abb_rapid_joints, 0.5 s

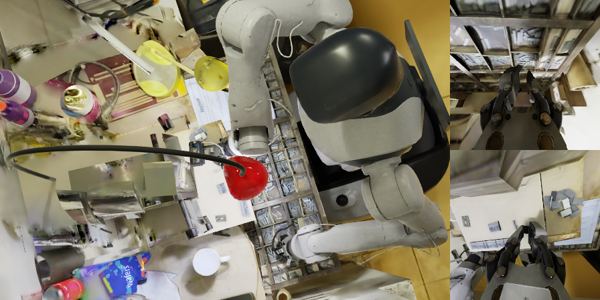R joints 50 -95 -47 -115 134 30 -30, 368 -14 151, 44 0 -90, -24 -96 -12, 9. L joints 112 -68 -89 -116 -111 -10 63, 259 314 -69, 32 1 -95, 0 100 0, 8. Camera 419 219 1805, -5 -15 -99, -95 32 0
T_ROB_R: MoveAbsJ [50.2,-94.6,-47.0,-115.1,134.2,30.0,-30.3], vmax, fine, tool0;
T_ROB_R: g_MoveTo 9.3;
T_ROB_L: MoveAbsJ [112.5,-67.8,-88.8,-115.9,-110.9,-9.5,62.6], vmax, fine, tool0;
T_ROB_L: g_MoveTo 8.3;

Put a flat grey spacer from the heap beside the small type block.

T_ROB_R: MoveAbsJ [46.7,-98.5,-44.7,-112.0,126.6,31.0,-32.0], vmax, fine, tool0;
T_ROB_R: g_MoveTo 6.3;
T_ROB_L: g_MoveTo 7.6;
